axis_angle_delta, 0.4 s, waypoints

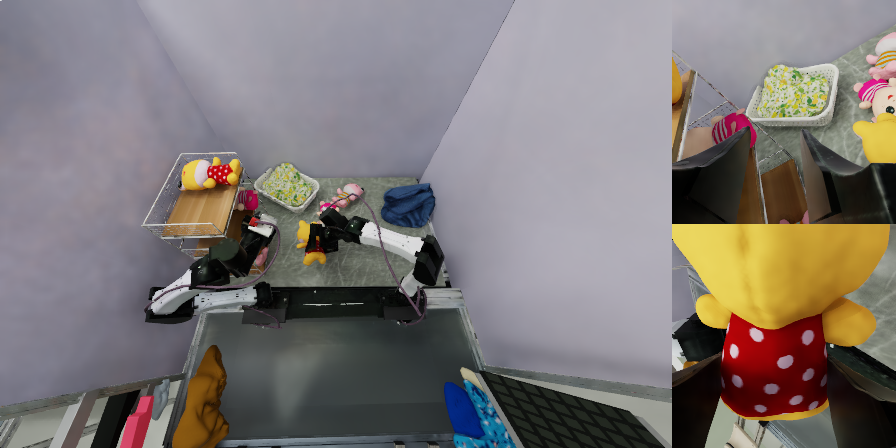R 169 78 198, 14 62 -77, 14 -78 -61, 76. L 183 226 423, 97 -25 -2, -23 -85 -47, 42. Camera -174 10 971, 52 -2 -86, -2 -100 1

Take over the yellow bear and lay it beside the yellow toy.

right position: 0.9 2.5 8.0; rotation: 0.80 0.60 0.07 17.4; gripper: 3.5
left position: -0.2 -0.6 3.6; rotation: -0.97 -0.09 -0.23 16.7; gripper: 4.1
